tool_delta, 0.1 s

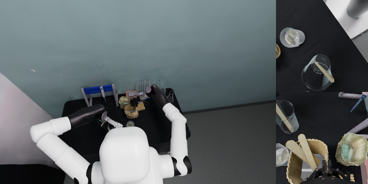R -74 1045 670, -69 73 -5, -16 -9 98, 3. L -252 1032 464, 5 99 9, -45 11 -89, 68. Camera 1213, -1 79 62, 100 1 0

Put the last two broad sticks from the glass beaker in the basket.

R500500500500500500497 L500499526500500501501
